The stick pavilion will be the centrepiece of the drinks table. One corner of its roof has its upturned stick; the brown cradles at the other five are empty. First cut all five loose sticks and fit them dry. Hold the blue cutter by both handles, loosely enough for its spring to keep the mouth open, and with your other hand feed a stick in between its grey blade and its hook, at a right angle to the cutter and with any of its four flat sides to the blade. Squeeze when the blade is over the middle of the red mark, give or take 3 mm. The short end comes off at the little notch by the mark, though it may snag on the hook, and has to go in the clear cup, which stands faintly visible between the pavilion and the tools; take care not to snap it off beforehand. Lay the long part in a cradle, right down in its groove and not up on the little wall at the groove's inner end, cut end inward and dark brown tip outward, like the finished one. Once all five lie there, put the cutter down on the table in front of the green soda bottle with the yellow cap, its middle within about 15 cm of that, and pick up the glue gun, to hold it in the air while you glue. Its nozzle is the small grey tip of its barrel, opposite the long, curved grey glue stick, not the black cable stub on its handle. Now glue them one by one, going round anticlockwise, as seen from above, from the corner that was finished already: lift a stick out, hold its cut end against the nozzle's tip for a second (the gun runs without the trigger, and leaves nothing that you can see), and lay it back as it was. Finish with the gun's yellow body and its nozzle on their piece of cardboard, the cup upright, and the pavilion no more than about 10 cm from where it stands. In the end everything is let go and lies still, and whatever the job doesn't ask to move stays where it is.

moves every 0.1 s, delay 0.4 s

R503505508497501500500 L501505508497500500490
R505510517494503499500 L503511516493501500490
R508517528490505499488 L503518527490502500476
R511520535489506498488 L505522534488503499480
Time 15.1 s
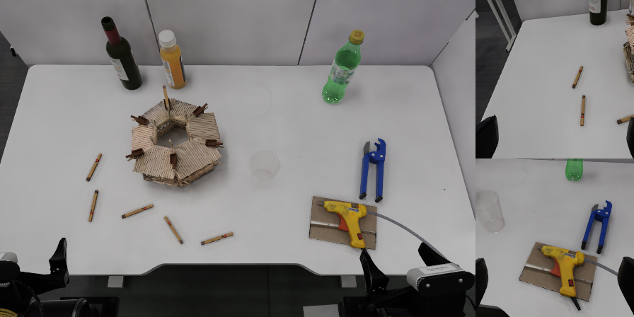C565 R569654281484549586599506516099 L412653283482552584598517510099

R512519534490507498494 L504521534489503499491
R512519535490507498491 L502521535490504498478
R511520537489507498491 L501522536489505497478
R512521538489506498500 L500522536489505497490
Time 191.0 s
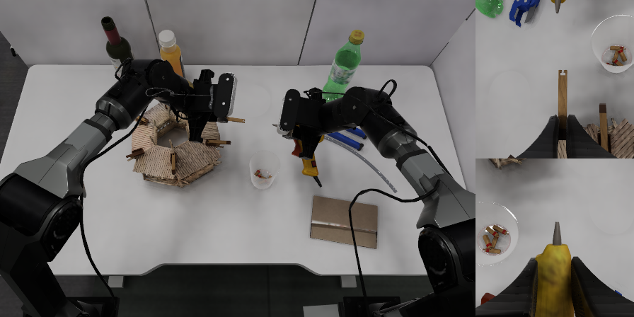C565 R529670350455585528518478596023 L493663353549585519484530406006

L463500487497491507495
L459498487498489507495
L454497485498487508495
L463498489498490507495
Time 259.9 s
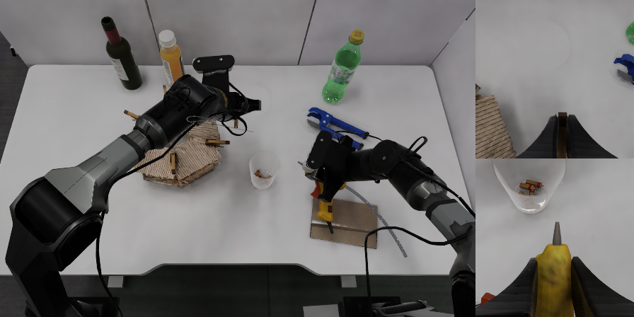C565 R544683330457586528539490591023 L499665360530583547595475484006

R528531475490488492490 L479500517501514509495
R526532476490488492490 L477500517501516510495
R517525479491491495490 L476501517502519511495
R509516483493494497490 L476501517502520511495
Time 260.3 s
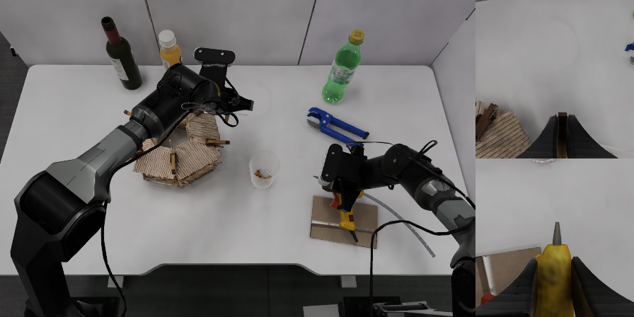C565 R554691326463591520529491595023 L496666363529586543594485468006

R503510487494496499490 L476501516501520511495
R502508488495497499490 L477501515501519511495
R502508488495498499490 L478501513501517509495
R502507489495498499490 L480502512500514507495
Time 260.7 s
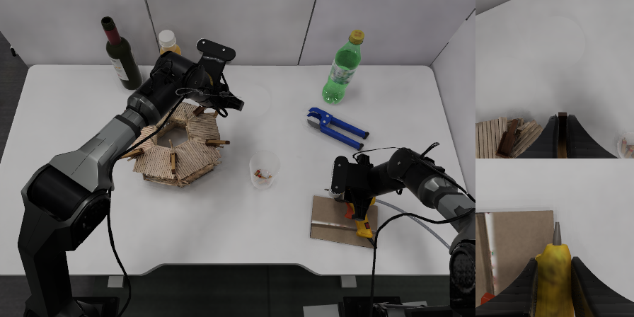C565 R561698322468594512520494598023 L491667367527589538586495449006

R501506490495498500490 L484504510500509505495
R500504492496499500490 L487505509500504502495
R500503495 L489505508
R500501497 L490504508
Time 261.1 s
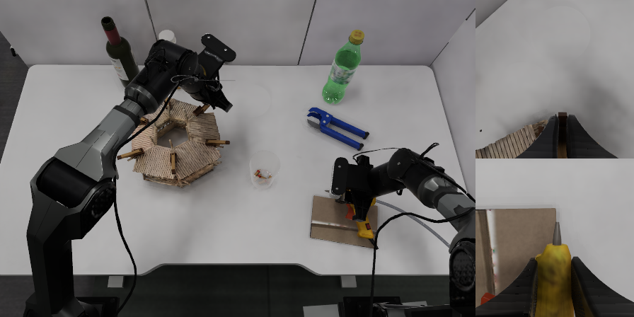C565 R562698321469594510518495598023 L487669371525591532572505431006

L491505508
L491507509
L491505509
L491502508
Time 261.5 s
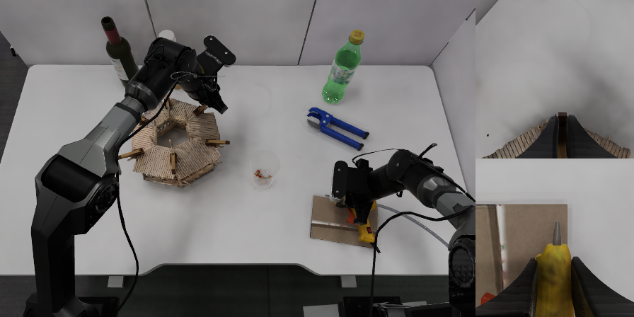C565 R562700319469595507517499599023 L486671371524593529566506425006

L490499507
L490498507
L490497508
L490497508
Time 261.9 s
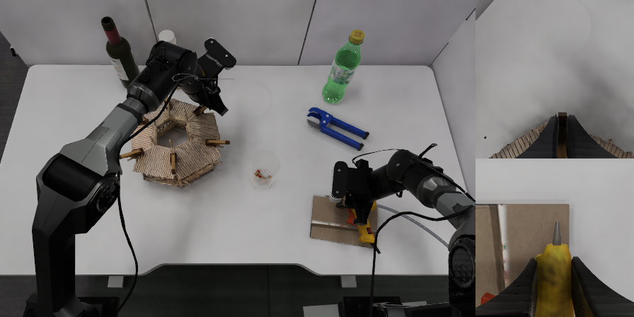C565 R562700319469595506517499599023 L486674372524593529566506425006

L492497507
L496497505
L499497502
L500497501
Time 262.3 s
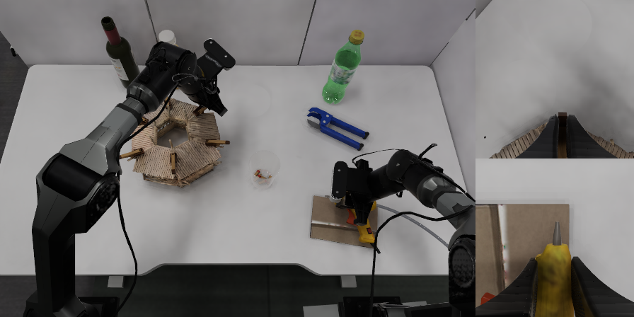C565 R562700319469595506517499599023 L486674372524593529567506426006

L500498501
L500498501
hold
hold
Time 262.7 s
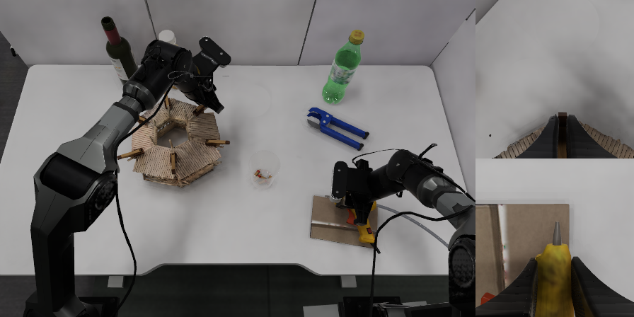C565 R562700319469595506517499599023 L484674373524592530568506427006

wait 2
L499500500
L498502500
L498504500
L499506500
L500507499
L501507499
L500507499
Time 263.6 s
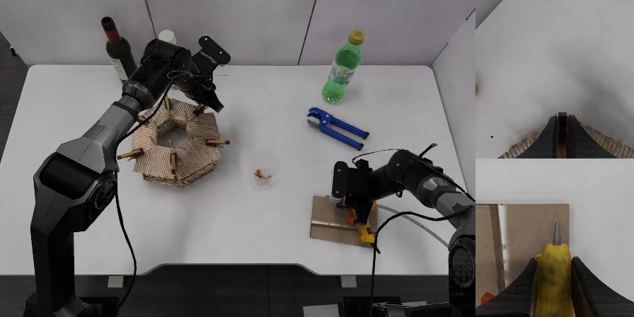C565 R562700319469595506517499599023 L484674374524592531568506427006

L500507498
L500508498
L499508497
L499507497
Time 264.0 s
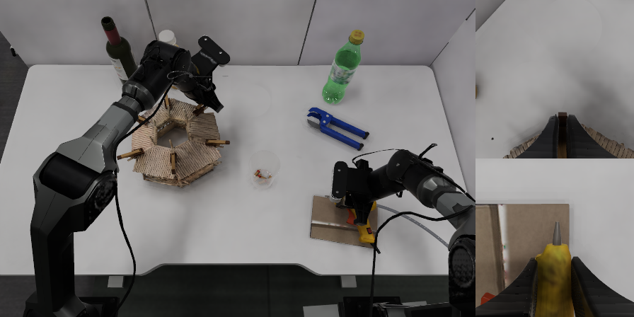C565 R562700319469595506517499599023 L484674374525592531568507427006

L498507496
L498506497
L499504497
L499502498
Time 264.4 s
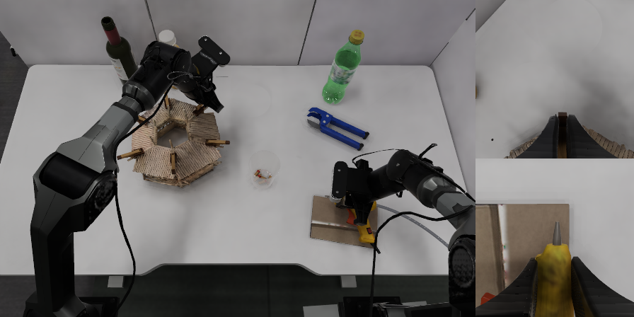C565 R562700319469595506517499599023 L484675374525592532568507427006

L499502498
L499502498
L499502498
hold
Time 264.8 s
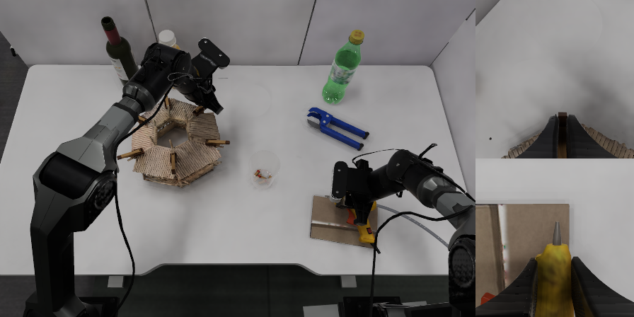C565 R562700319469595506517499599023 L484676374524592531568507427006

hold
hold
hold
hold
hold
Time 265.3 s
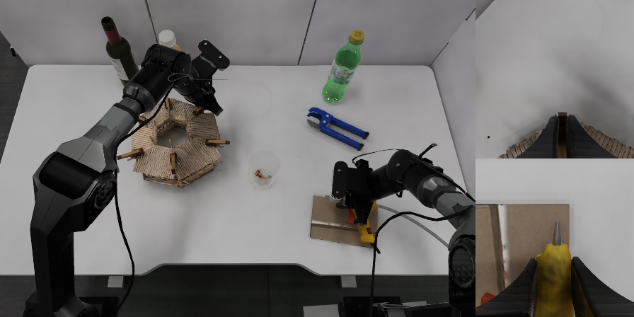C565 R562700319469595506517499599023 L483677374524592530568506427006

hold
L500500500500499500516
L500500500500499500516
R500510501 L500499500500499500511
R499520501
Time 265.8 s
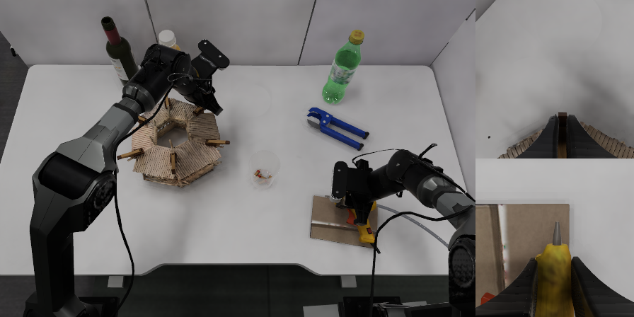C565 R562700319469595506517499599023 L483677374524592530568506427006

R500524502 L498491498
R500523504 L497483496
R500518505 L495472495502500499500
R499515505 L494464494504500498500
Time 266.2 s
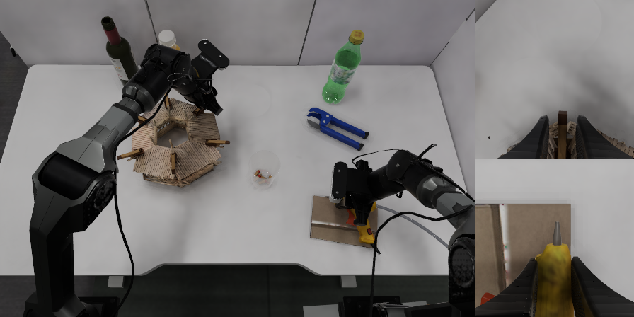C565 R562701318469595505517500599023 L483676374524592530568506427021

R499510504 L495465495505499498500
R500506504 L495470494504500498500
R500504503 L496481494502500499500
R500503503 L496489495
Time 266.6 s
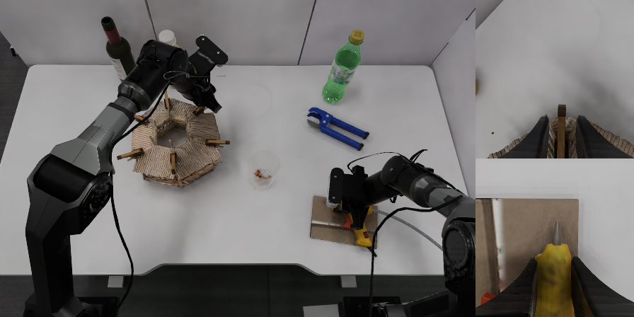C565 R562707318469595505516500599023 L483671373525591532568507427021

R500503502501501500528 L498496496
R500503502501501500528 L498500497
R500502502501500500521 L499500498
R500502501
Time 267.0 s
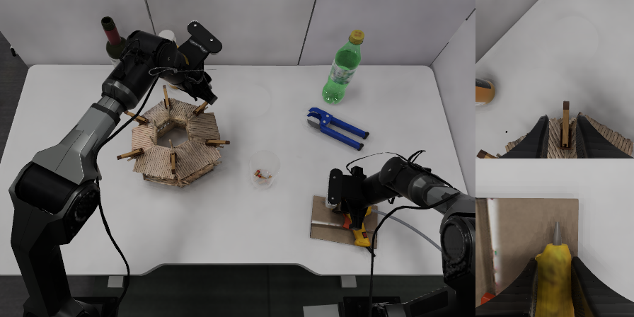C565 R562709319469595505516500599023 L482660372528588538569509428021

hold
hold
hold
R502489499
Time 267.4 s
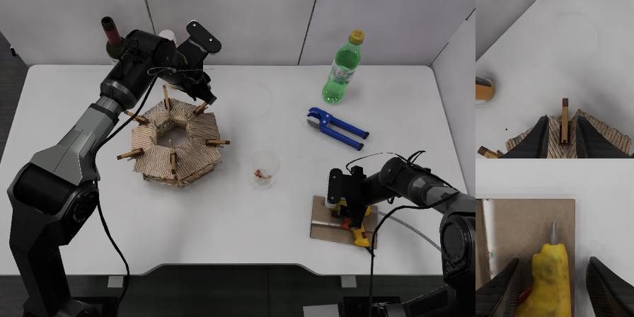C565 R562709319469595506517499599049 L481660371527589537569509428021

R504478499
R505470498
R505469499
R505473499
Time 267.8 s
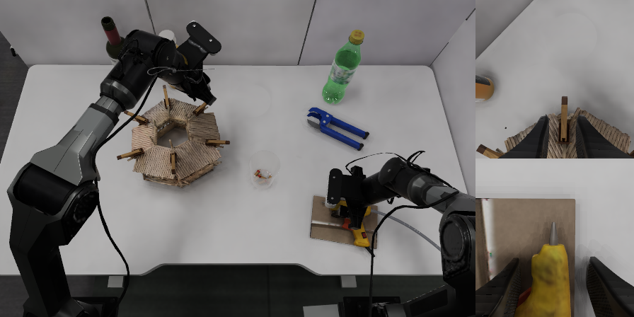C565 R562709319469595506517499599049 L481660371527589536569509428021

R505480499
R504483500
R504484500
R504484500
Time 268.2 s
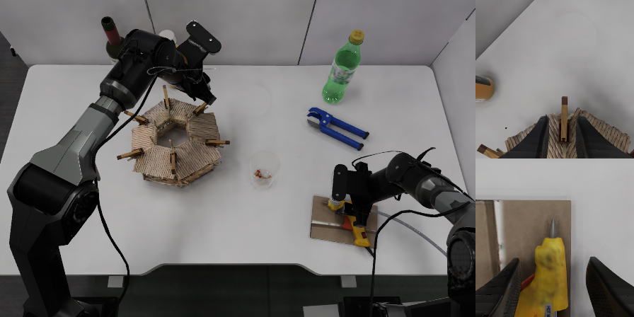C565 R563702319468595507517499599049 L481660371527589537569509428021

R504485500
R504487500
R504487500
R504487500
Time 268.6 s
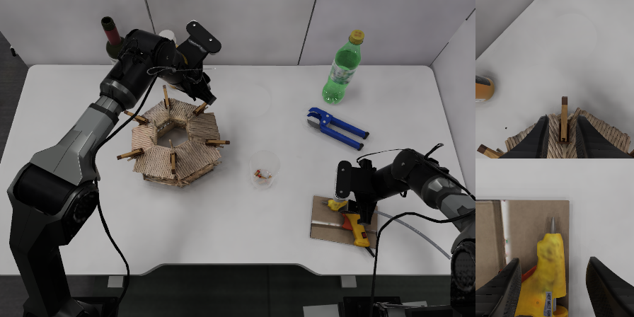C565 R563698319468595506517499599049 L481660371527589537569509428021

R504488500
R503491501
R503493501
R503494501
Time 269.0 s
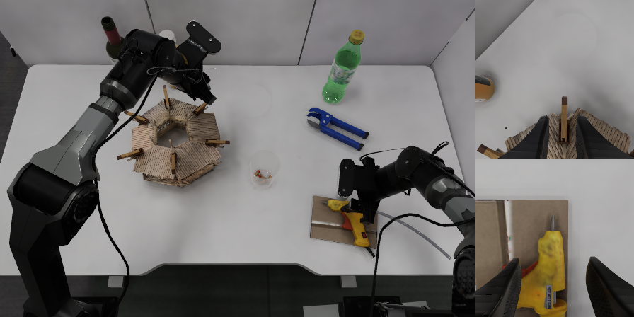C565 R564695318468595506516499599049 L481660371527589537569509428021

R503494501
R503495501
R502496500
R501498500
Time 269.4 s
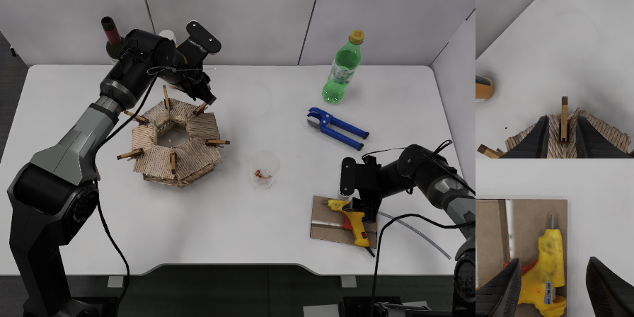C565 R564694318468595506516499599049 L481660371527589537569509428021

hold
hold
hold
hold
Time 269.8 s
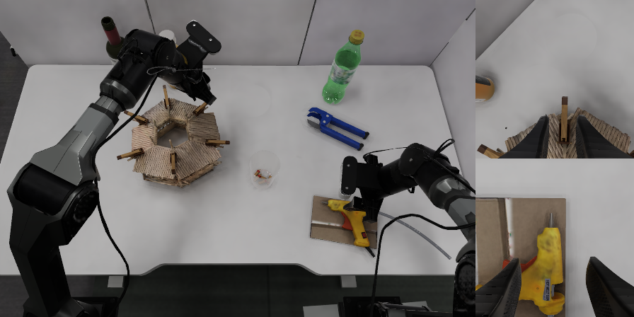C565 R565692319469595506516499599049 L481660371527589537569509428021

hold
hold
hold
hold
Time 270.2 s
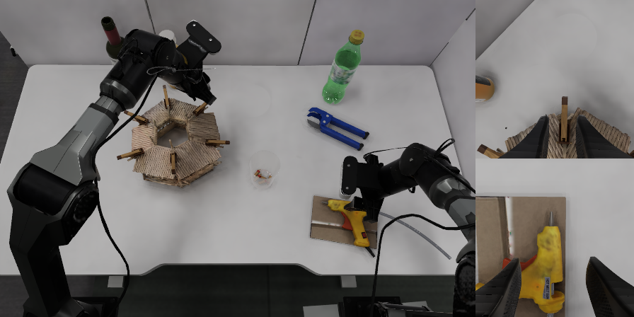C565 R565692319469595506516499599049 L481660371527589537569509428021

hold
hold
hold
hold
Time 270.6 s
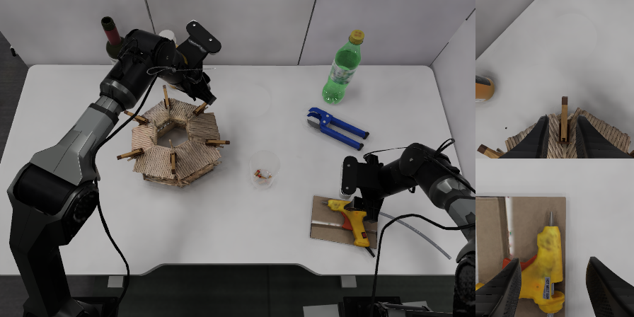C565 R565692319469595506516499599049 L481660371527589537569509428021

hold
hold
hold
hold
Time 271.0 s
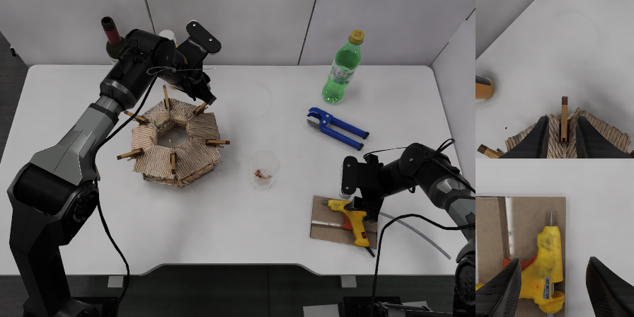C565 R565692319469595506516499599049 L481660371527589537569509428021

done
